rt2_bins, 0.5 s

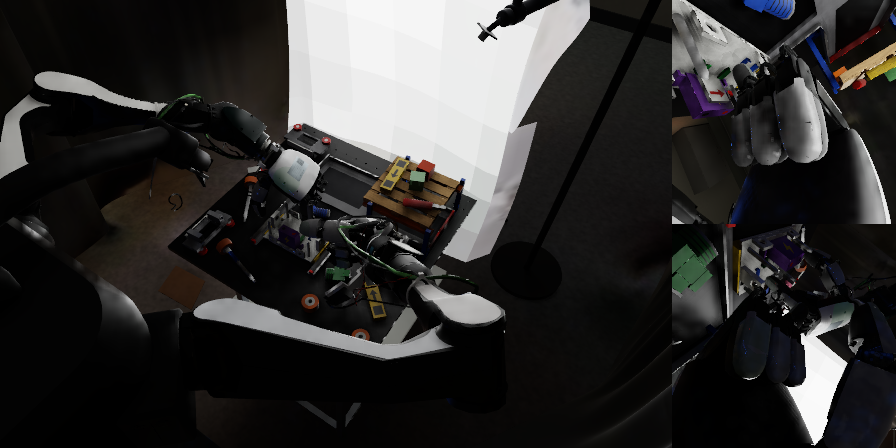R 345 -63 138, 9 98 15, -67 -5 74, 46, tips 36 106 71, 37 36 77, 23 74 6, 39 72 -7, 54 70 -19. L 402 51 48, -58 -9 -81, 29 -95 -9, 80, tips 31 -126 77, 34 -22 81, 19 -74 13, 34 -73 -1, 49 -73 -14. Camera -164 -429 899, 55 34 -77, 53 -85 0

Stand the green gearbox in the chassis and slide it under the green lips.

0 128 119 121 78 83 163 114 128 128 128 128 128 128 128 128 128 128 128 128 128 128 128 128 128 128 128 128 128 26 128 128 128 128 128 128 128 128 128 128 128 128 128 128 128
